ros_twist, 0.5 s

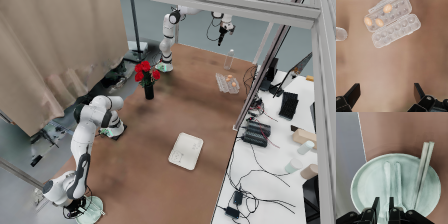R 223 -1164 62, 26 -1 -96, 4 100 0, 20. L 572 537 488, -2 2 -100, 5 -100 -2, 88. Camera 842 -1157 1378, -29 58 -76, 90 44 0

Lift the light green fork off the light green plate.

right_twist: {linear: {x: 0.001, y: 0.002, z: -0.041}, angular: {x: 0.00, y: 0.00, z: 0.00}}
right_gripper: {position: 0.020}
left_twist: {linear: {x: 0.000, y: 0.000, z: 0.000}, angular: {x: 0.00, y: 0.00, z: 0.00}}
left_gripper: {position: 0.088}
